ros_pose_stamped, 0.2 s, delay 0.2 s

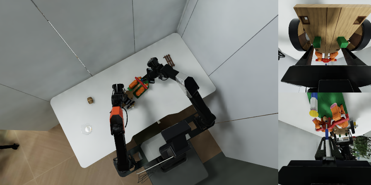R 459 -64 131, 20 61 -77, -94 35 3, 9. L 414 97 69, 10 -33 -94, 95 30 0, 80. Camera 119 148 1462, 20 -10 -98, -46 -89 0
right_pose: {position: {x: 0.4590, y: -0.0644, z: 0.1309}, orientation: {x: -0.533, y: 0.774, z: 0.207, w: 0.272}}
right_gripper: {position: 0.0086}
left_pose: {position: {x: 0.4135, y: 0.0975, z: 0.0687}, orientation: {x: 0.582, y: 0.794, z: -0.104, w: 0.142}}
left_gripper: {position: 0.0800}

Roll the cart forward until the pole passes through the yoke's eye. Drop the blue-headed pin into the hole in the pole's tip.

right_pose: {position: {x: 0.4599, y: -0.0668, z: 0.1234}, orientation: {x: -0.534, y: 0.770, z: 0.207, w: 0.280}}
right_gripper: {position: 0.0000}
left_gripper: {position: 0.0390}
